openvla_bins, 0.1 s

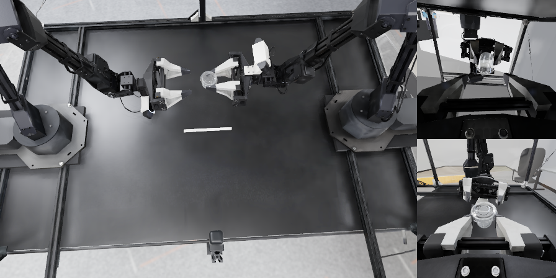R 5 -158 747, -100 5 -1, -5 -94 34, 33. L -60 -159 730, 100 -7 1, -7 -89 46, 66. Camera 773, 0 -34 -94

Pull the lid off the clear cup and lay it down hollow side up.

128 126 127 127 127 128 117 130 128 130 130 128 128 255
